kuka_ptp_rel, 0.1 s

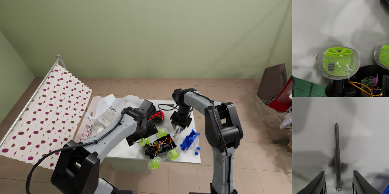R joints 17 122 91 -68 -8 46, 340 -102 26, -19 8 -98, -49 -87 2, 32. L joints -30 84 61 -55 -2 -55, 256 91 98, 19 -7 -98, 42 -89 15, 97. Camera -84 54 788, 65 3 -76, 3 -100 -1

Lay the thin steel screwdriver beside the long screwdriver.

R: PTP_REL {A1 -0.01, A2 0.01, A3 -0.21, A4 0.19, A5 0.00, A6 -0.01}
R: GRIP(32.4)
L: GRIP(98.2)
